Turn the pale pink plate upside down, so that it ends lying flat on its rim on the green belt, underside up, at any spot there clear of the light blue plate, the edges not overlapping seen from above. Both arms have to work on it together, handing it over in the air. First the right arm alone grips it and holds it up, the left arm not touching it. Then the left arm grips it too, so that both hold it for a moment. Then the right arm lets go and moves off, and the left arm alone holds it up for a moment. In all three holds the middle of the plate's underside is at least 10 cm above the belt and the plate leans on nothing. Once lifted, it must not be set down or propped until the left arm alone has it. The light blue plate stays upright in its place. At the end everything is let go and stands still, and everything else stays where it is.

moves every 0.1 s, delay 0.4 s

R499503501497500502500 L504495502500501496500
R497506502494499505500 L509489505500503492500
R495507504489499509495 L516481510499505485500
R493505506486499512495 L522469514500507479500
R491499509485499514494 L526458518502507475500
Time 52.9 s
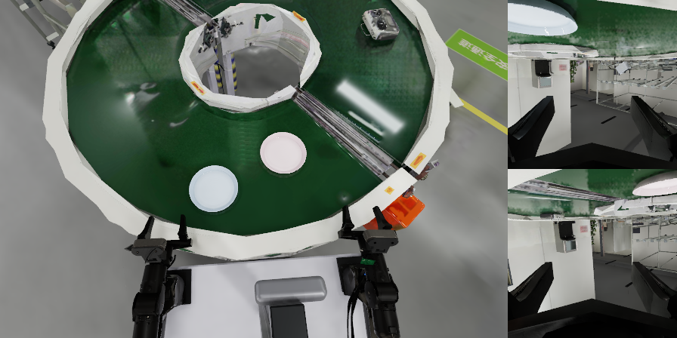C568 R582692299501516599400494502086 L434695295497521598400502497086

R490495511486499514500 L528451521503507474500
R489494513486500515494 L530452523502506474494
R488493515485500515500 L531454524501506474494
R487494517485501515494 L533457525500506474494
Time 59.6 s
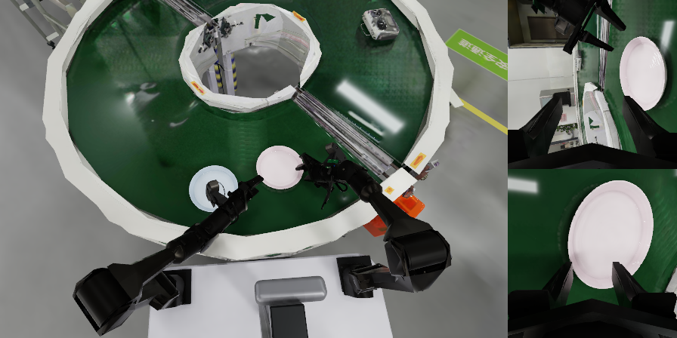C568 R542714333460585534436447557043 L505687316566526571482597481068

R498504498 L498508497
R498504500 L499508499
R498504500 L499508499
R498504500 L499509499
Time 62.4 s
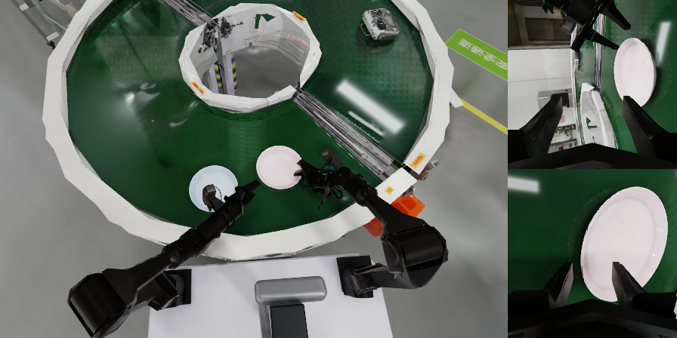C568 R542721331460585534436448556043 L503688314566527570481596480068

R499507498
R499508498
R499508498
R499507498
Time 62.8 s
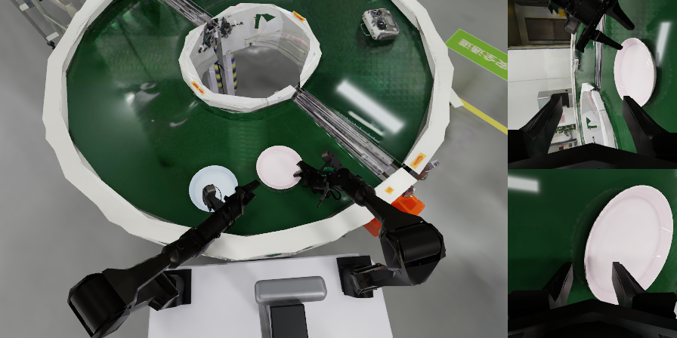C568 R542723331460585534436448556043 L503688314566527570481596480068

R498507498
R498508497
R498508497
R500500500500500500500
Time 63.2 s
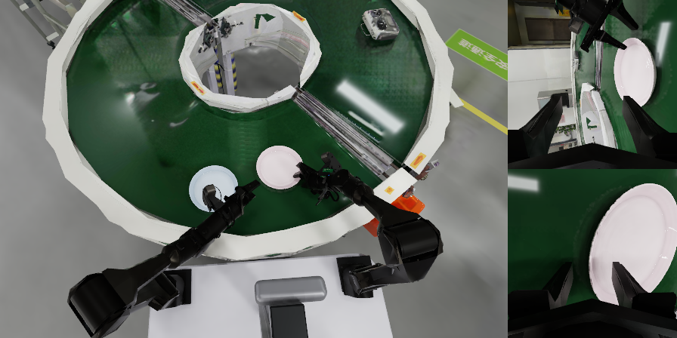C568 R542726331461585535436448556043 L503688314566527570481596480068

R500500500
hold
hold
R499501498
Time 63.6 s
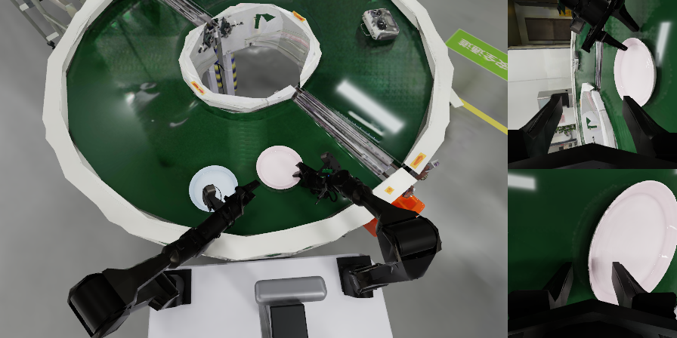C568 R542726332460584537437446555043 L503688314566527570481596480068

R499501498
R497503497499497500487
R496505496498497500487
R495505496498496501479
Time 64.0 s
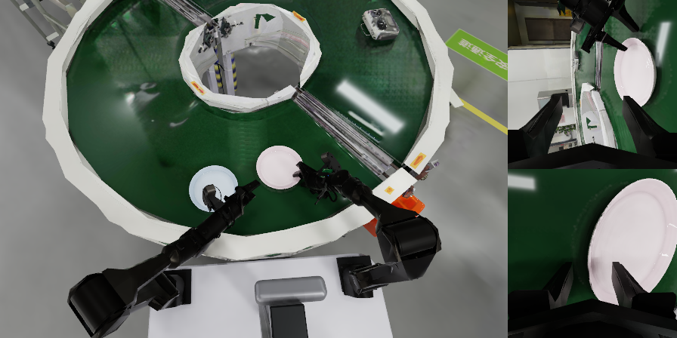C568 R542727332461584537437446556043 L503688314566527570481596480068

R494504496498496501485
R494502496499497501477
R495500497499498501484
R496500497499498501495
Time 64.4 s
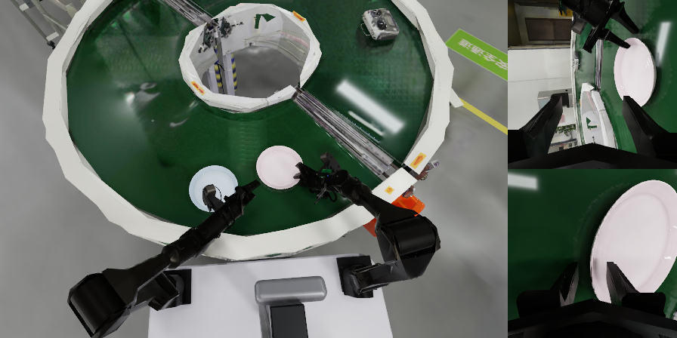C568 R542728332461585536436447556027 L503688314566527570481596480068

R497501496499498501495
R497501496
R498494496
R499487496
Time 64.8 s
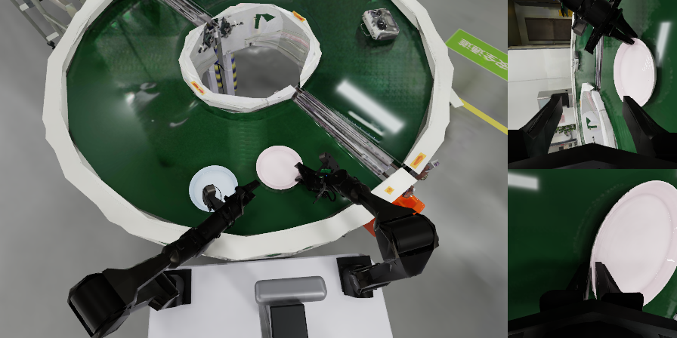C568 R541728332461585535435447555006 L503688314566527570481596480068

R502474497499500502496
R504463498
R509451503502503502496
R512443506504505503496
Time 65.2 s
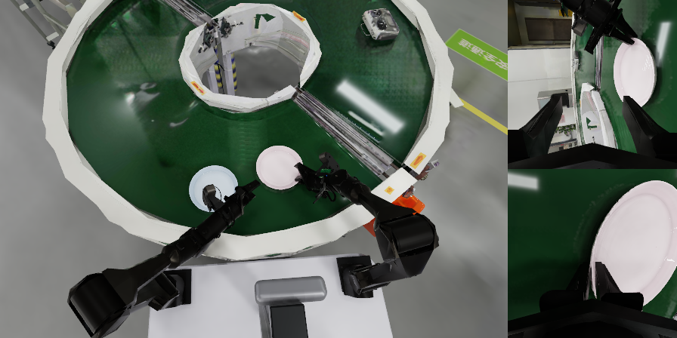C568 R541728332461585535435448555006 L503688314566527570481596480068

R516440508505507503496
R518439508505507504496
R518445507505508504496
R517450507505508504496
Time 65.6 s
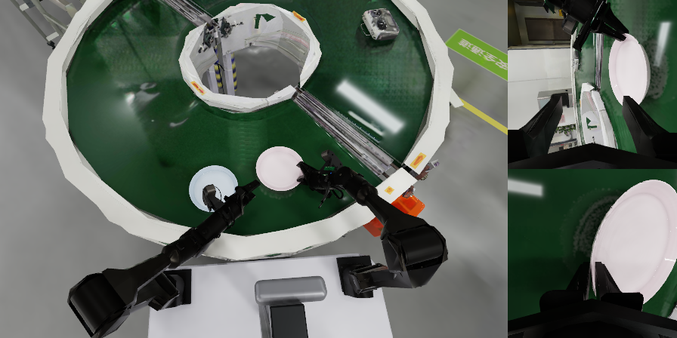C568 R542719329459586531434449554005 L503688314566527570481596480068

R513461507505507504496
R510468507504506503496
R506477508504505503496
R504483508504504502496
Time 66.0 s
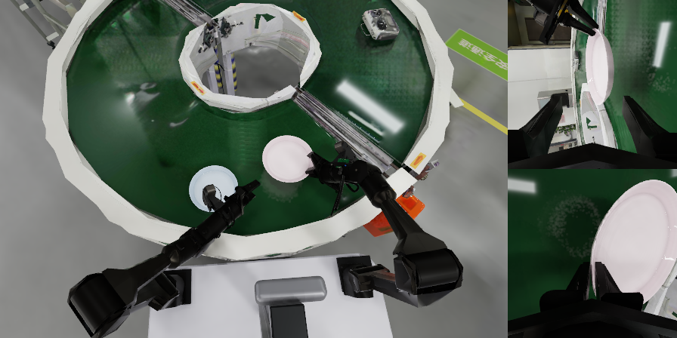C568 R547703330459584535438446556005 L503688314566527570481596480068

R502487508504504502496
R502487509504503502496
R502487509504503502496
R501487509505503502496
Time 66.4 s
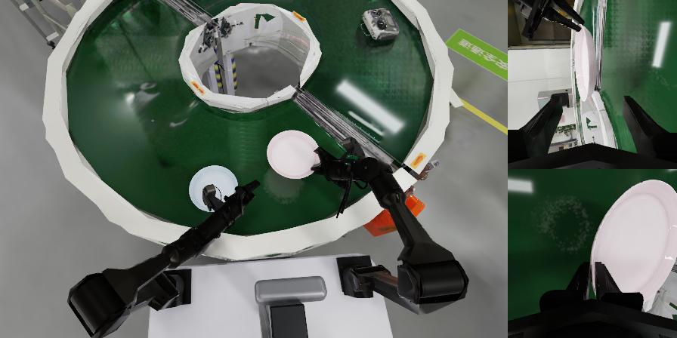C568 R550697330459583537440445558005 L503688314566527570481596480068

R501489507504503502496
R500493506503503502496
R501495506502502502496
R501497504
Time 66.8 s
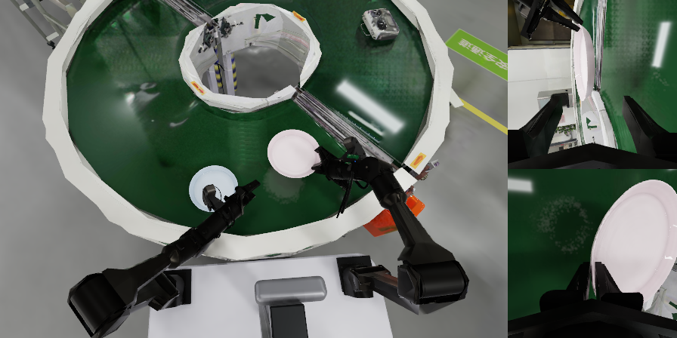C568 R550696331459583538440444558005 L503688314566527570481596480068

R500498503
hold
hold
hold
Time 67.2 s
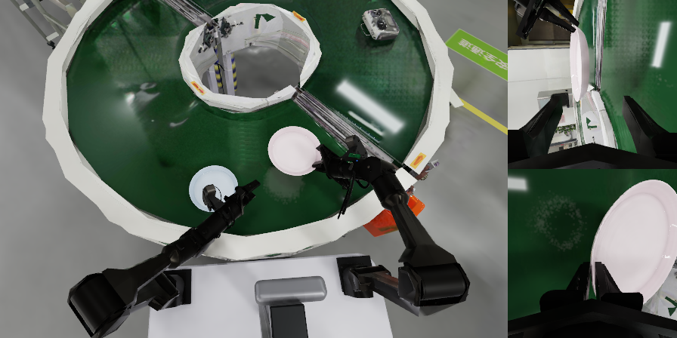C568 R550694332458582540443442558005 L503688314566527570481596480068

hold
L507500506
L514499513501500501500
L523500522
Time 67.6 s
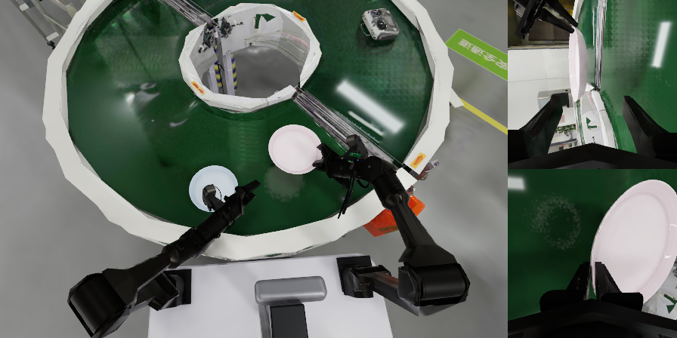C568 R550693333458581541443442558005 L503688314566527570481596480068

L528500528503500501500
L522500523503500501500
L523501523503500501500
L525502525503500501500
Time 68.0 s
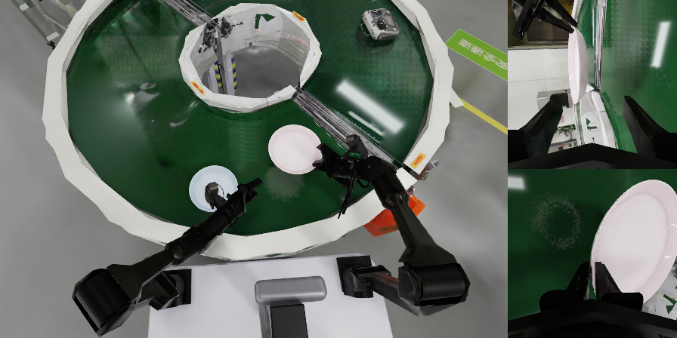C568 R550693333458581541443442558005 L505689316566528570481596480068

L522500521503500501500
L522499522503500500487
L521498522503500499487
L520498522502500498493
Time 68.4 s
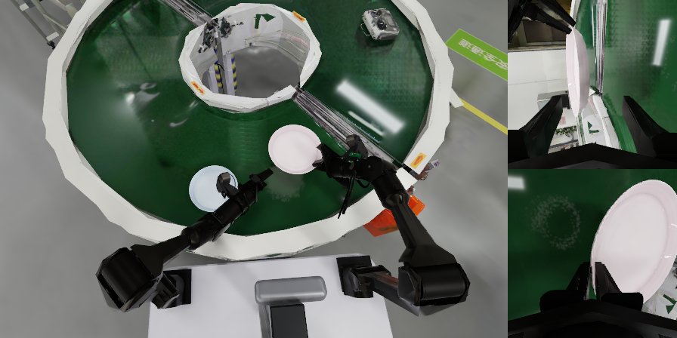C568 R550693333458581541443442558005 L514691325566529570478596481068

L513494513
L510491511502499498490
L510490510502500498490
L510490511502500498494
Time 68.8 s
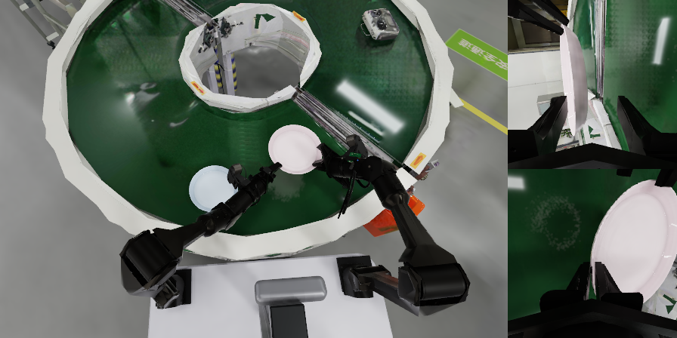C568 R550693333458581541443442558005 L521695332566529570476596482056

L508490509
L506490507
L506490506
L505490506
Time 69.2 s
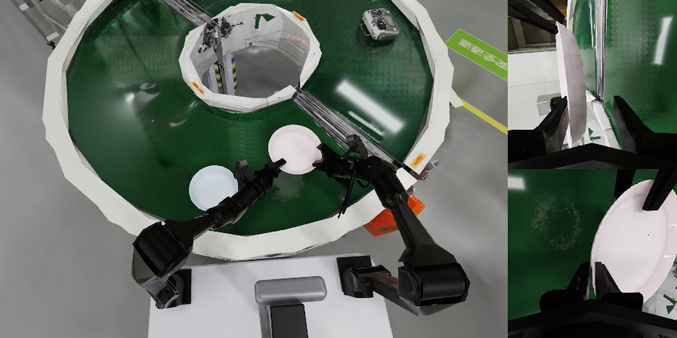C568 R550694333458581541443442558005 L525697337566529570477596482047

L505490505
L505489505
L503487503502500499460
L501486501502500499460
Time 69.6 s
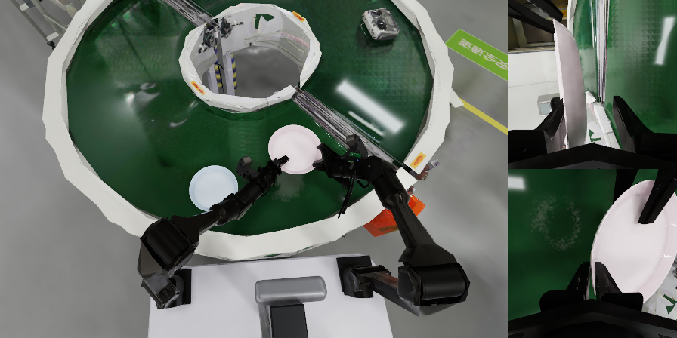C568 R550694333458581541443442558005 L528698340566528570477596483046

L499487499501500499469
R501498500 L498492497500500500487
R501498499 L498493497502500502488
L498494497502500502488
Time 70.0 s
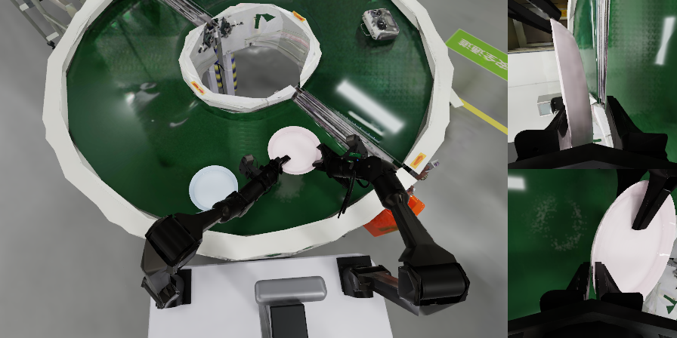C568 R550694333458581541443442558005 L530698342566527570478596483023

L497495498
L498496498
R502501499 L499498498
R502502500
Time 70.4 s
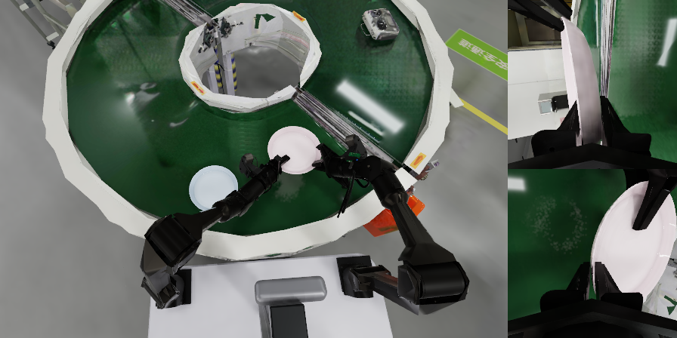C568 R550694333458581541443442558005 L530697342566526571480596482013

R503502500
R503502500
R503502500
R503502500
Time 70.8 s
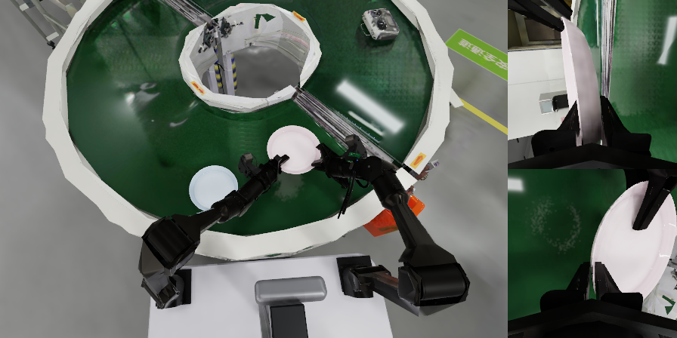C568 R549693333457581541443441557005 L529696342565527571479596483013

R503502500
R502501500
R502501500
R502501500
R502501500
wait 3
R501501500500501499521
R501501500500501499521
R500499501500501500515
R493498499 L502495502498499496490
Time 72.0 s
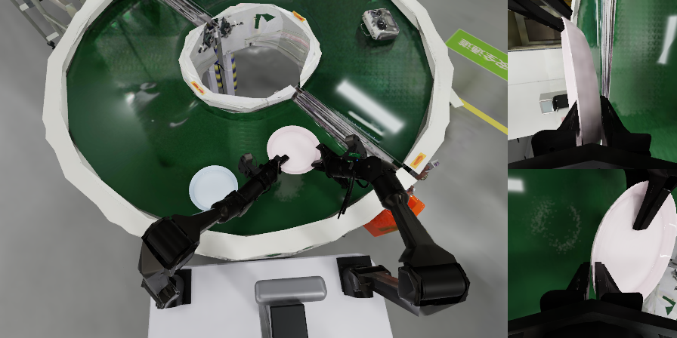C568 R549693332457581541443441558005 L529696342565527571479596483013

R492498499 L503492503498499495490
R492498499 L502493503498499495490
R493498499 L502493503499500496490
R499491495 L502495502
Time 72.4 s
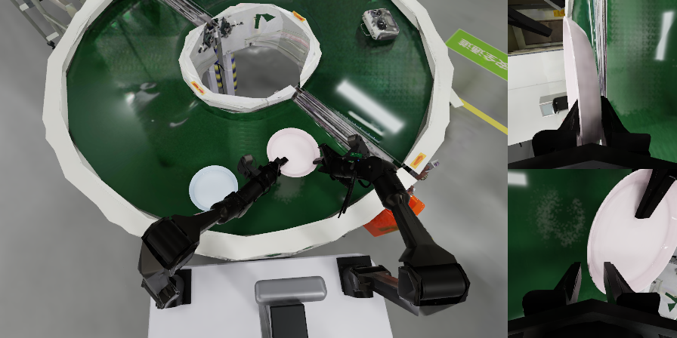C568 R552694333461582541442443558025 L528698341565529570474595485013

R505484491501499501500 L501497502
R511472484503499503505 L500498502
R518464479504499504505 L499499501
R520459476506499506506
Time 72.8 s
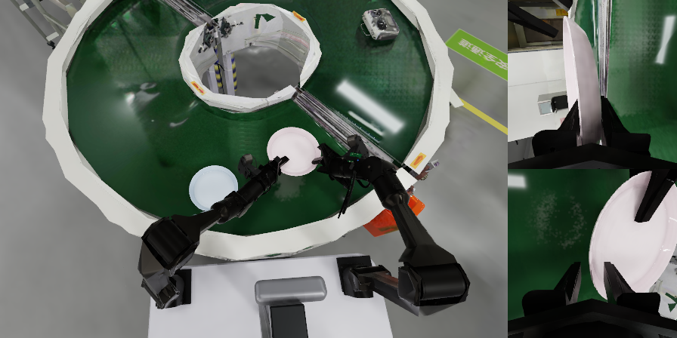C568 R551694333460582541443442558025 L529697341566528570478596483013

R519458475508498508500
R516460477510498510505
R514463478512498512500
R506478486508497509500
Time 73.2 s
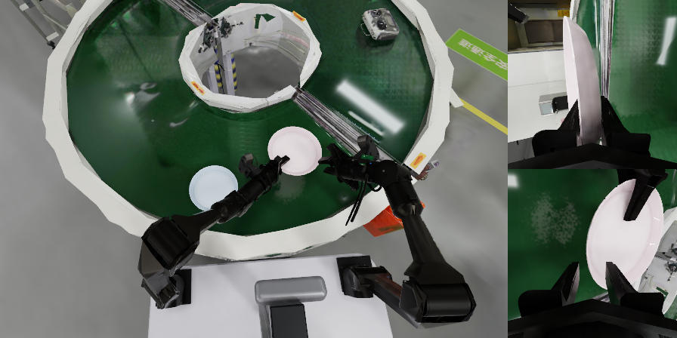C568 R555684329457578545446437556030 L529696341566527570478596483013

R499493492503497506500
R496502497499497504500
R496505498497498504500
R496505498497498504500
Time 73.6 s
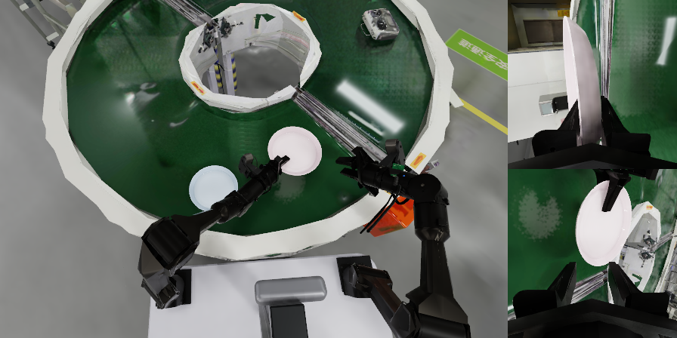C568 R562669322451567556452426547035 L529696341566527570478596483013

R495505499497498504500
R496505499497498503500
R498505500498499502500
R499504500
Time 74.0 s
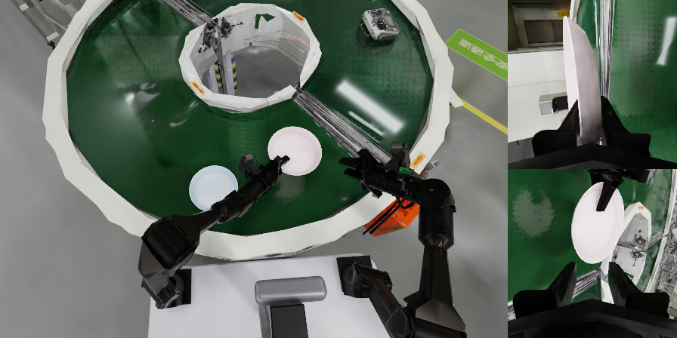C568 R563668321449564557453424544035 L529696341566527570478596483013

R499502500
hold
hold
hold
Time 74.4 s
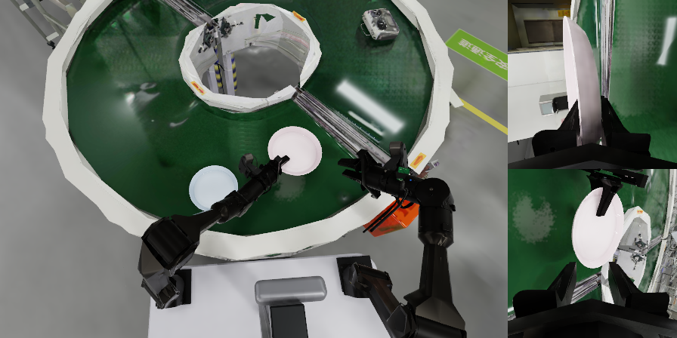C568 R562668321447564555454423545035 L529696341566527570478596483013

L500501500508502509490
L500501500517505517490
L500501500530509530490
L499501501539512539490
L499501501546514546490
L499500501549515549490
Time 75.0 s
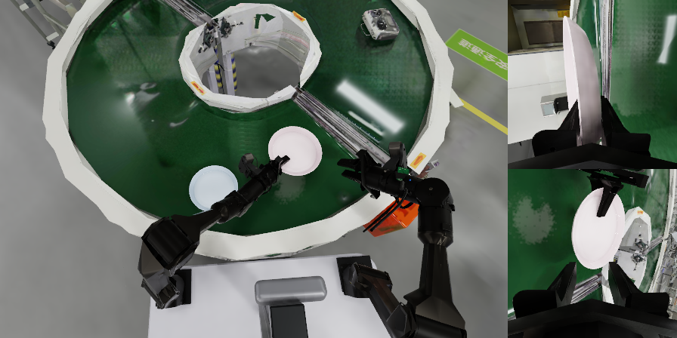C568 R562669321447564555454423545035 L530696341566527570474596488013

L500500501549515550490
L500498501549515550490
L500496501550515549490
L499495502550515549490
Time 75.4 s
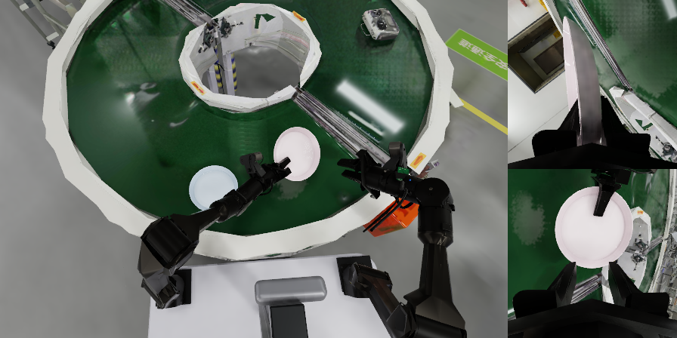C568 R562669321447564555454423545035 L529696341566526570439573531013

L499495502550515549490
L499495502549514548490
L498495502548514547490
L498494502547513546490
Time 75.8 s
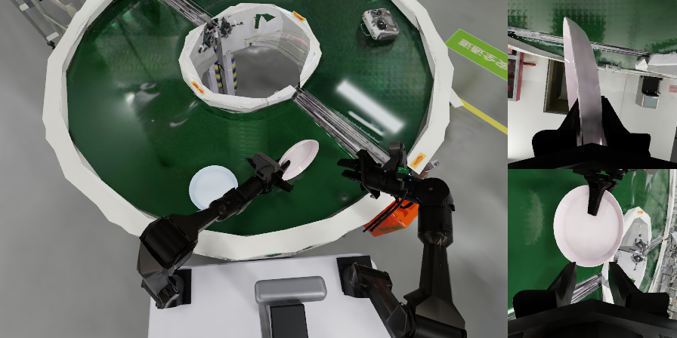C568 R562669321447564555454423545035 L530697341567527569427504569013

L500494501542512542490
L501494500538511538490
L501504500527508527490
L501512500517505517490
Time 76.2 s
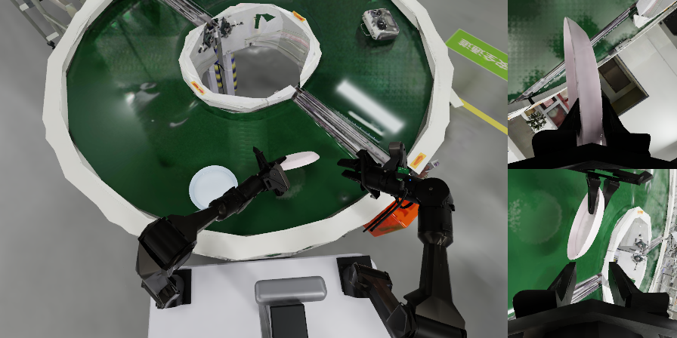C568 R562669321447564555454423545035 L529697341567527569462432563013

L502517500510503509490
L502516499504501505490
L501517498502501504490
L501514498502501503490
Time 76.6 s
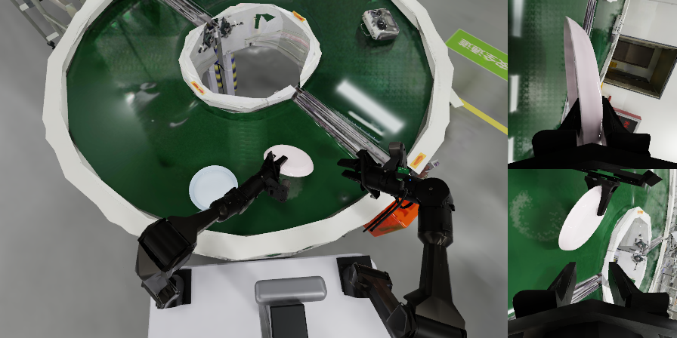C568 R562669321447564555455423545035 L529697342567527569505405532013

L501513499502500502490
L501513499502500502490
L501513498501501502490
L501512498501500502490
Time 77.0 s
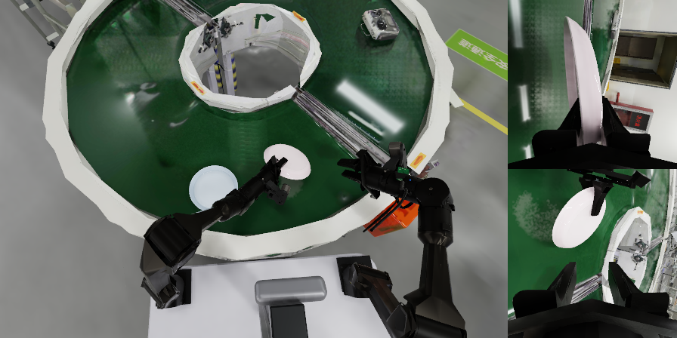C568 R562669321447564555455423545035 L529701342567527569514404524013

L501512498501500502490
L501509498
L500506498
L500504499
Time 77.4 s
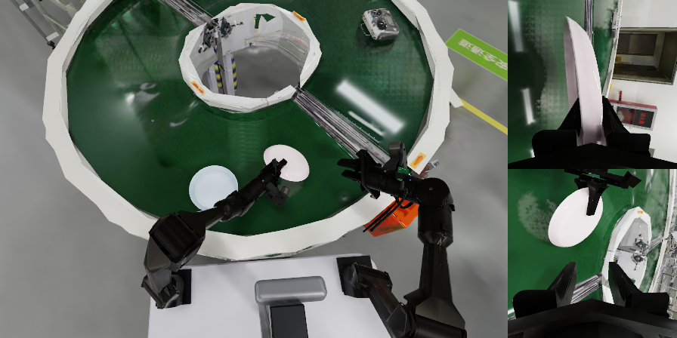C568 R562669321447564555455423545035 L529705342567526569517404520013

L500503499
L501503499
L501503499
L500503499
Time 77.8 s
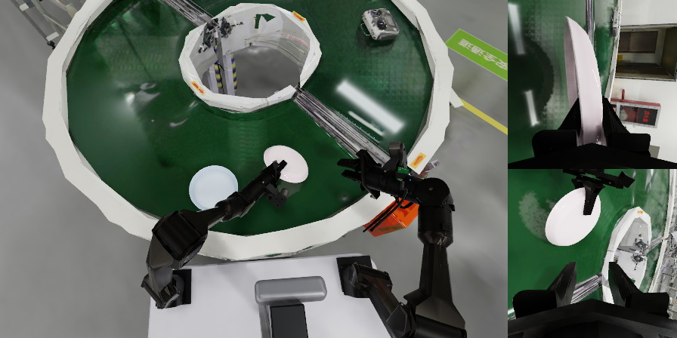C568 R562669321447564555455423545035 L529707342568527569520404518013

hold
hold
L500506499498500501514
L500511499497500503512
L499512498495500506523
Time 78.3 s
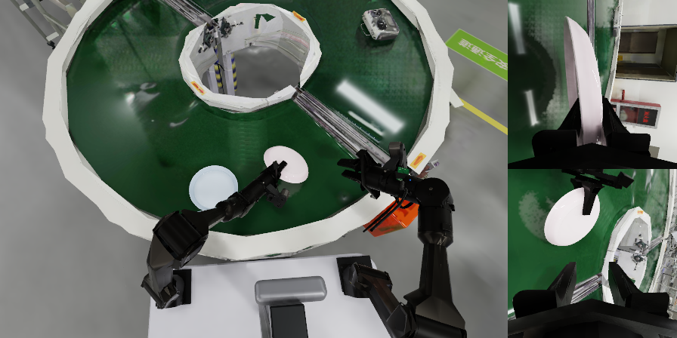C568 R562669321447564555455423545035 L529707341567527569520404518013

L498512498493500508514
L498512498491501510523
L498509498490501511516
L497507498490500511522
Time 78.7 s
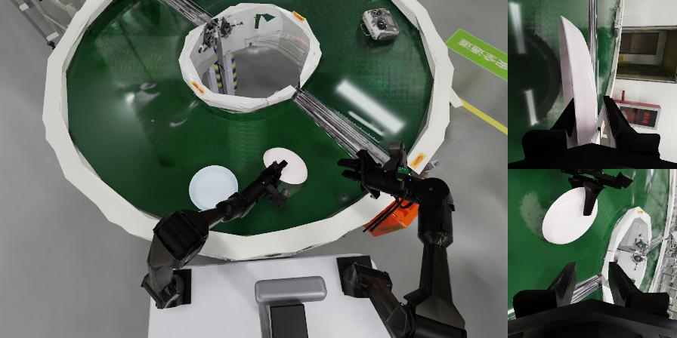C568 R562669321447564555455423545035 L529708341567528569520404520027

L496508497490500512515
L495510496489501513520
L494512495489501513513
L490510491491501510509
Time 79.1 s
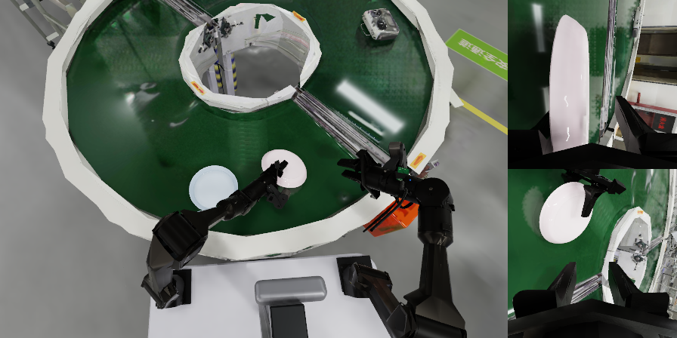C568 R562669321447564555455423545035 L529713340564541565528409530055

L486509488494501507500
L484506486496500505500
L481507484497500504500
L481506483498501504500
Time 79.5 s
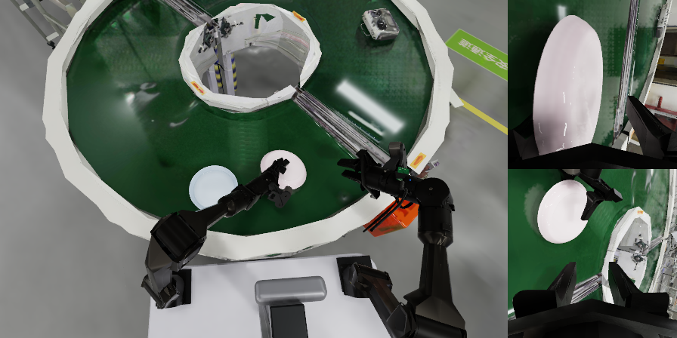C568 R562669321447564555455423545035 L528716339559554560538416539078

L483505484499501503500
L485502486
L487502487
L487502487
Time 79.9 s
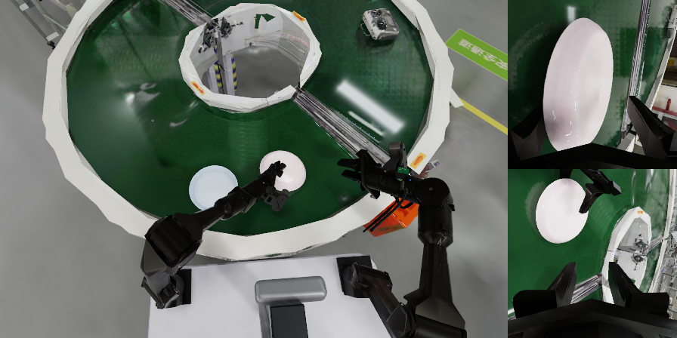C568 R562669321447564555455423545035 L524717335557558558540419542080

L486503486
L484501483500501501500
L482499481501501500500
L480487479506502495500
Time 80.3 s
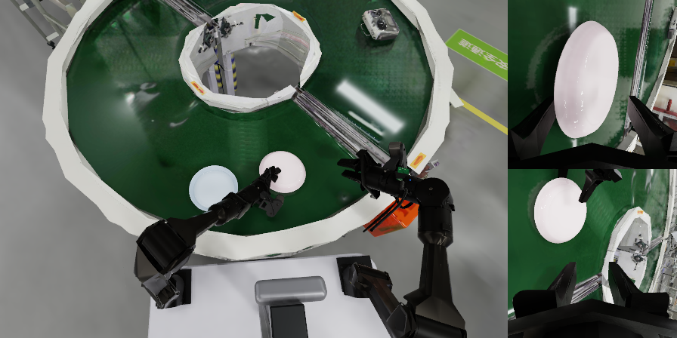C568 R562669321447564555455423545035 L519717331556558558540419543080

L479478478510502491500
L480466479514502488500
L482456481516501486500
L489470488510501491500
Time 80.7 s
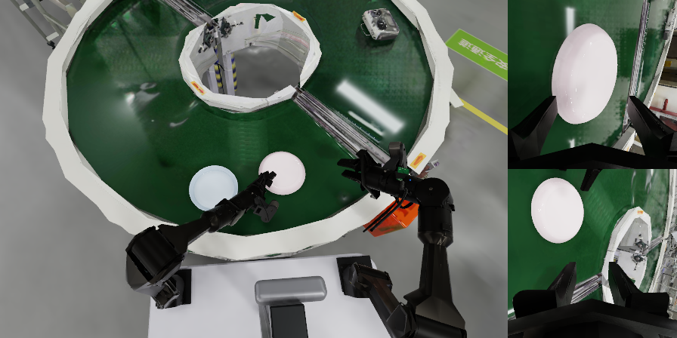C568 R562669321447564555455423545035 L515715327557555560537417541080

L495488494505501497500
L498504498
L499510498498501503500
L499511498498501503500
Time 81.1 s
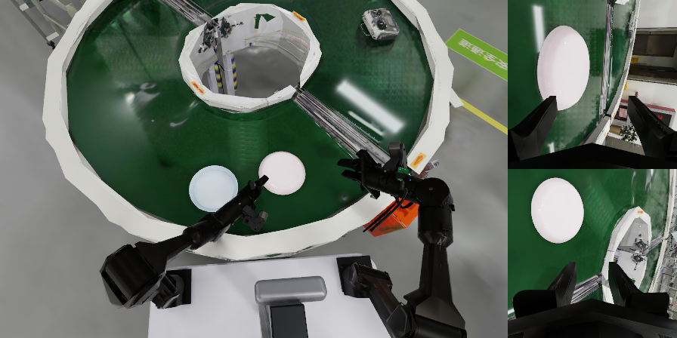C568 R562669321447564555455423545035 L509702321565535567524406526080

L499511498498501503500
L499510498498501503500
L499509499
L499508500
L499507500
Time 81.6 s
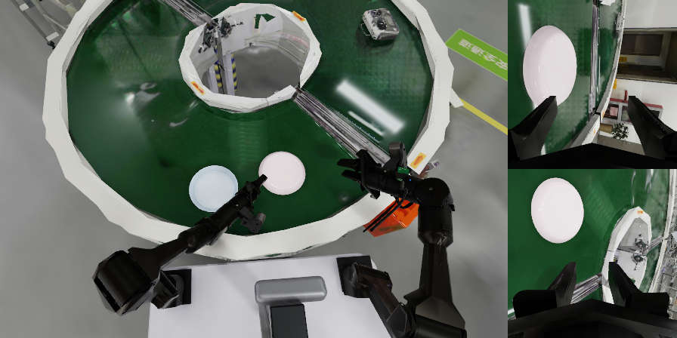C568 R562669321447564555455423545035 L509698320566531568521405523080

L499506500
L499503500
hold
hold
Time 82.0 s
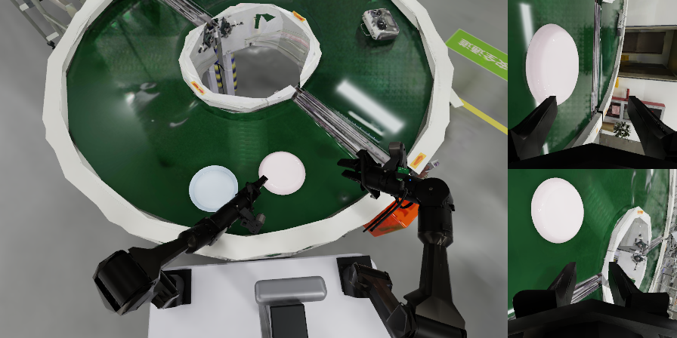C568 R562669321447564555455423545035 L509699320567532567523405523080

hold
hold
hold
hold
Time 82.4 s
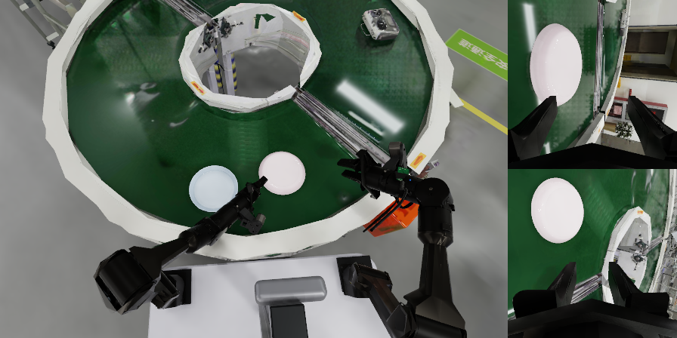C568 R562669321447564555455423545035 L509700319566533567523406524080

hold
hold
hold
hold
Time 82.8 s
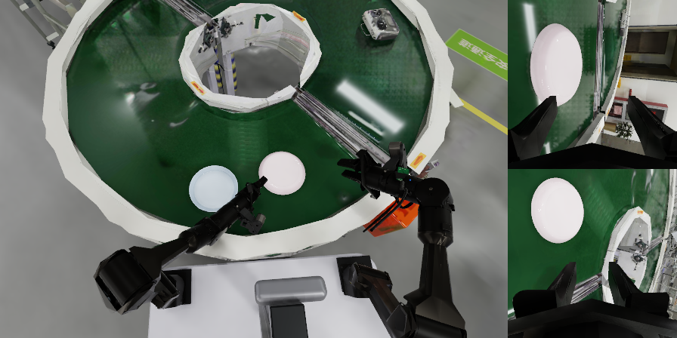C568 R562669321447564555455423545035 L509700319566533567523406524080

hold
hold
hold
hold
